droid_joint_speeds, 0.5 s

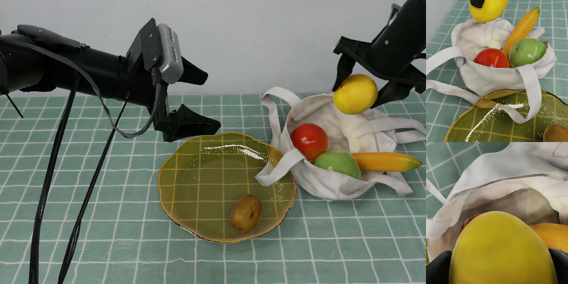R joints 3 117 -108 10 67 27, 475 -219 171, 27 19 -94, -38 -88 -28, 61. L joints -9 110 -81 -73 61 111, 408 35 215, 18 -86 -47, -98 -16 -7, 100. Camera 1 20 546, 70 1 -72, -1 -100 -2

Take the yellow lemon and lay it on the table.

[0.06, -0.03, 0.10, 0.46, 0.00, -0.33, 0.45, 0.00, 0.00, 0.00, 0.00, 0.00, 0.00, 0.00]
